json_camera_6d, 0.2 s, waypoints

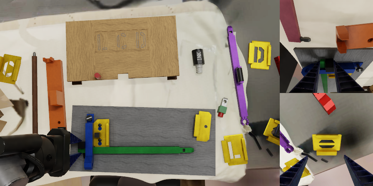R 413 124 689, 1 4 100, 92 38 -2, 89. L -179 159 727, 28 9 96, -1 -100 10, 33. Camera 749, 3 -10 -100
{"right": {"position": [0.413, 0.124, 0.689], "rotation": [0.383, -0.923, 0.034, 0.924, 0.383, -0.023], "gripper": 0.089}, "left": {"position": [-0.179, 0.159, 0.727], "rotation": [-0.961, 0.036, 0.275, -0.010, -0.995, 0.097], "gripper": 0.033}}

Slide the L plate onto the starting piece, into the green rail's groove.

{"right": {"position": [0.381, 0.136, 0.686], "rotation": [0.280, -0.959, 0.044, 0.960, 0.279, -0.013], "gripper": 0.089}, "left": {"position": [-0.179, 0.159, 0.727], "rotation": [-0.961, 0.036, 0.276, -0.009, -0.995, 0.097], "gripper": 0.000}}
